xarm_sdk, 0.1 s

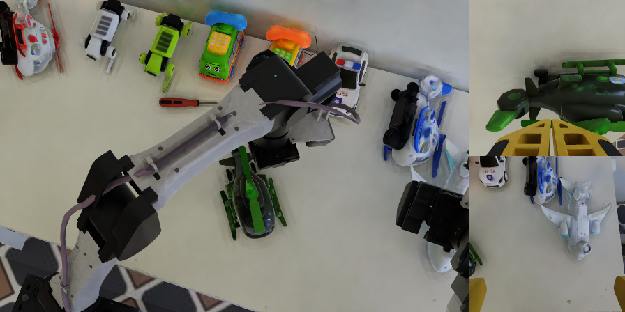R 272 -274 324, 48 0 -88, -2 -100 -2, 94. L 338 -13 150, -1 0 -100, -85 -53 1, 0. Camera 42 -46 1061, 28 9 -95, 29 -96 0
right.set_servo_cartesian([272.4, -274.4, 324.5, -179.0, -28.8, -1.8])
right.set_gripper_position(850)
left.set_servo_cartesian([338.3, -12.5, 150.1, 179.7, 0.4, -58.3])
left.set_gripper_position(0)

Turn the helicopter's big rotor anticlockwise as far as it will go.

right.set_servo_cartesian([272.5, -274.4, 324.7, -179.0, -28.9, -1.9])
left.set_servo_cartesian([340.0, -10.0, 115.6, 179.6, 0.9, -56.8])
